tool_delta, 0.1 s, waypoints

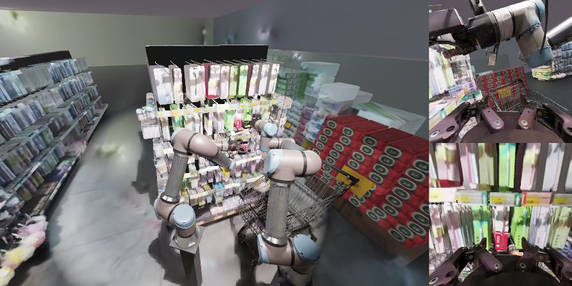R 260 547 1193, -32 22 92, 94 -1 33, 86. L 265 694 1039, 98 10 15, 12 22 -97, 80. Camera 1823, 0 54 84, 100 0 0

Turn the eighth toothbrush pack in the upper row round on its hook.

R497501489500501500502 L500501500500501499499
